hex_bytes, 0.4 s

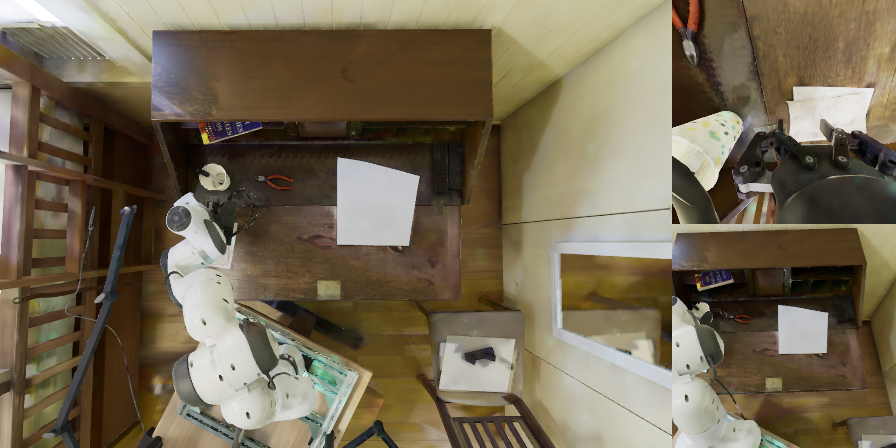R -411 1418 54, 0 100 0, -14 0 -99, 65. Camera 1458, 0 100 4, 100 0 0

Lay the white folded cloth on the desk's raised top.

7F17F18128008008003C1
